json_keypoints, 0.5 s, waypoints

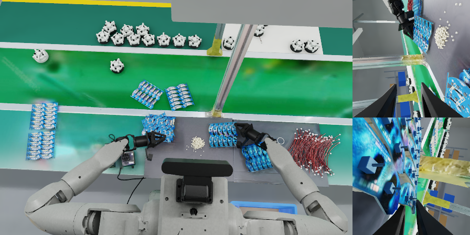R 519 -266 55, 60 69 -41, 20 36 91, 15. L 399 134 145, 26 -95 -18, -5 17 -98, 33. Camera 41 45 1424, 35 2 -94, 5 -100 0
{"right": {"points": [447.7, -348.6, 103.5, 515.9, -272.0, 38.7, 522.9, -259.4, 70.4]}, "left": {"points": [368.1, 247.9, 166.4, 397.8, 138.4, 119.2, 400.5, 129.5, 171.2]}}

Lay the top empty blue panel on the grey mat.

{"right": {"points": [450.9, -345.8, 102.5, 520.6, -266.8, 44.1, 524.6, -259.5, 62.3]}, "left": {"points": [368.1, 247.9, 166.3, 397.6, 138.4, 118.8, 400.4, 129.4, 171.5]}}
